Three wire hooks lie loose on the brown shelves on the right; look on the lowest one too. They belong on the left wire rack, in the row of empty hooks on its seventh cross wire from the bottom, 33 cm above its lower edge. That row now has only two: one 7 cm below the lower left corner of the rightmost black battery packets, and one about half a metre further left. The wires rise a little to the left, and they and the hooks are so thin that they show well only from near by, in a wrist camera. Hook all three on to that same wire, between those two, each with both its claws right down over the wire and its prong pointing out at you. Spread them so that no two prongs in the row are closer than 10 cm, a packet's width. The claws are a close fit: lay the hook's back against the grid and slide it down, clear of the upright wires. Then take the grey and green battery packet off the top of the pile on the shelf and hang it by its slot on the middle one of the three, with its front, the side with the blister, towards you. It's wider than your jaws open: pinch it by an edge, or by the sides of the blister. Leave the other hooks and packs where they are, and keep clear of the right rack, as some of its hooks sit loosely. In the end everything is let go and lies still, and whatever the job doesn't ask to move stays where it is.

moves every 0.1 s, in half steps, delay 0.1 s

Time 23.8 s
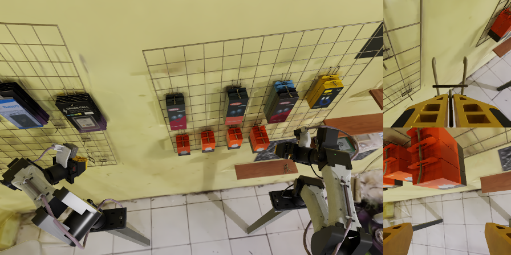C558 R594713354462576552590544500065 L390696338544559568588489453003

R598586527504492474500 L350488495511476519497
R590588525507488480500 L350486495511474515497
R587588518511486485500 L350486497513472511497
R581584518517484487500 L348484499513470509497
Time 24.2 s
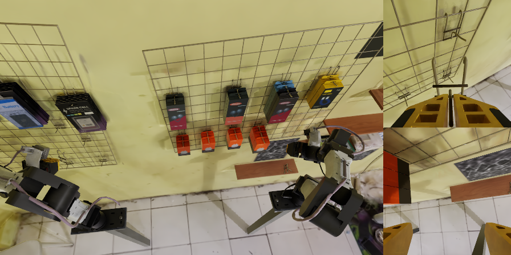C558 R613726361474578557595532499065 L364695337527560575594499467003

R579578518523480484500 L350482501516470507497
R575572518526478480500 L351478503518468503497
R576564524530476474500 L353474505520468497497
R576562528532474472500 L353472505523468494497
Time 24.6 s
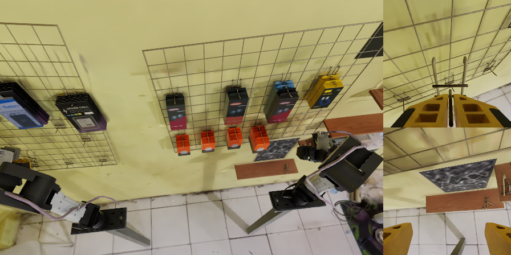C558 R630739366482573566598518508065 L336693337509558581598510482003

R576562532532472468500 L351474505527468494497
R583558542535470462500 L354476501527468492497
R583560544535470458500 L356478501529470488497
R575568540533470458500 L355480503529472488497
